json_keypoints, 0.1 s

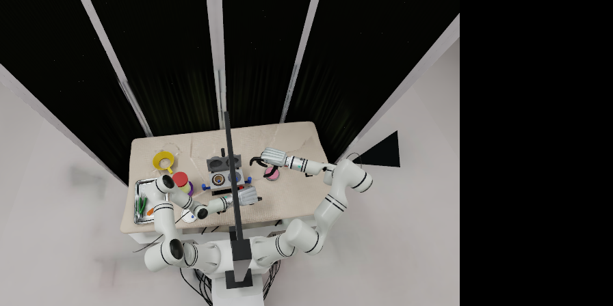R 346 -136 316, -35 69 -64, 57 70 44, 73, tips -21 76 135, -33 136 151, -43 76 115, -55 77 96, -72 81 90. L 285 -101 114, 10 -21 -97, 2 -98 21, 59, tips 13 79 130, 30 127 154, 28 82 89, 43 83 79, 60 85 70. Camera -151 24 1340, 51 -3 -86, -9 -100 -2
{"right": {"points": [388.5, -218.6, 392.5, 319.7, -168.7, 295.8, 372.9, -103.6, 336.6], "thumb": [-20.8, 76.2, 135.4], "index": [-33.3, 136.2, 151.1], "middle": [-42.6, 75.6, 114.7], "ring": [-54.5, 76.8, 96.0], "little": [-72.3, 80.9, 89.6]}, "left": {"points": [273.2, -76.0, 231.1, 285.8, -139.7, 122.7, 284.3, -62.4, 106.0], "thumb": [12.7, 79.1, 130.5], "index": [30.2, 126.8, 154.4], "middle": [27.8, 81.8, 88.7], "ring": [43.5, 83.0, 78.7], "little": [59.6, 85.3, 69.9]}}

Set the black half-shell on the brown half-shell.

{"right": {"points": [417.5, -201.7, 370.7, 330.4, -143.6, 294.0, 394.6, -79.6, 333.2], "thumb": [-20.8, 76.3, 135.3], "index": [-33.3, 136.1, 151.1]}, "left": {"points": [281.8, -19.3, 269.3, 309.2, -96.6, 176.5, 307.7, -41.0, 150.1], "thumb": [12.8, 79.0, 130.6], "index": [30.2, 126.4, 154.3]}}
